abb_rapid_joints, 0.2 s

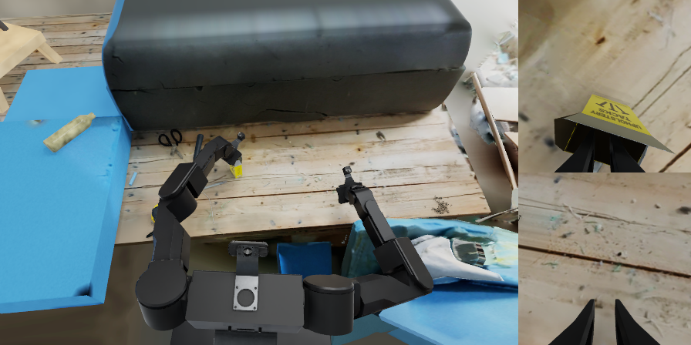R joints -30 52 34 -90 -58 -2 51, 517 -343 133, 62 20 -76, 31 -95 0, 17. L joints 69 -9 -69 28 61 -20 -59, 668 116 101, 27 -21 -94, -61 -79 0, 12. Camera -168 -41 1265, 55 3 -83, 5 -100 0
T_ROB_R: MoveAbsJ [-30.3,52.2,34.2,-89.5,-58.2,-2.1,51.3], vmax, fine, tool0;
T_ROB_R: g_MoveTo 16.6;
T_ROB_L: MoveAbsJ [69.2,-9.3,-68.7,28.3,61.2,-20.3,-59.4], vmax, fine, tool0;
T_ROB_L: g_MoveTo 12.2;

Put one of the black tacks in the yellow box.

T_ROB_R: MoveAbsJ [-30.1,52.0,34.3,-89.7,-58.0,-2.3,51.2], vmax, fine, tool0;
T_ROB_R: g_MoveTo 18.0;
T_ROB_L: MoveAbsJ [69.4,-14.2,-67.1,38.9,63.1,-15.8,-63.8], vmax, fine, tool0;
